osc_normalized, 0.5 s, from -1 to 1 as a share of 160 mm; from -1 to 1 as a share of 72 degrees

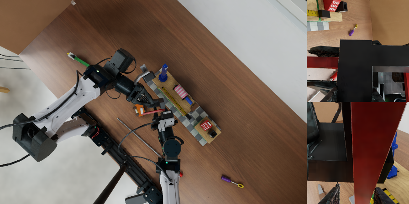R 294 90 191, 50 85 -14, 85 -52 -6, 28. L 276 117 234, 22 -92 -33, -13 -36 92, 24. Camera 236 56 911, 7 8 -99, 72 -69 -1

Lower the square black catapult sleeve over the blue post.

[0.003, 0.000, -0.001, 0.000, 0.000, 0.000, 0.37, 0.000, 0.000, 0.000, 0.000, 0.000, 0.000, 0.99]
